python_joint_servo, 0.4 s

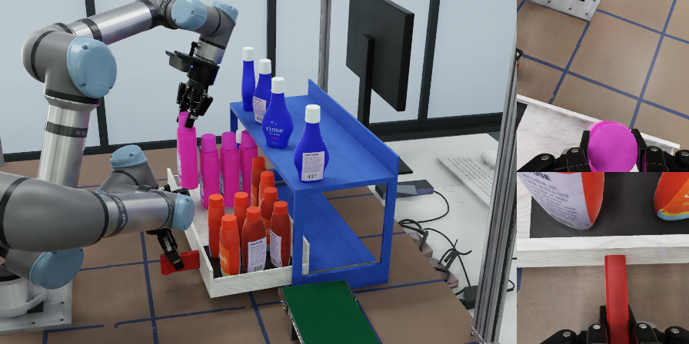R joints 148 -42 66 -126 -106 53, 387 357 66, 31 2 -95, 6 -100 0, 18. L joints -48 -111 -66 -117 99 198, 453 656 314, -39 -16 -91, -37 93 0, 42. Camera 269 -1102 1005, 19 88 -43, 98 -21 0
right.servo_j([2.588, -0.733, 1.158, -2.200, -1.853, 0.922])
right.gripper.move(0.018)
left.servo_j([-0.830, -1.933, -1.149, -2.048, 1.731, 3.464])
left.gripper.move(0.042)

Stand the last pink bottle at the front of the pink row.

right.servo_j([2.588, -0.737, 1.157, -2.200, -1.854, 0.922])
right.gripper.move(0.000)
left.servo_j([-0.837, -1.944, -1.292, -1.895, 1.728, 3.457])
left.gripper.move(0.001)
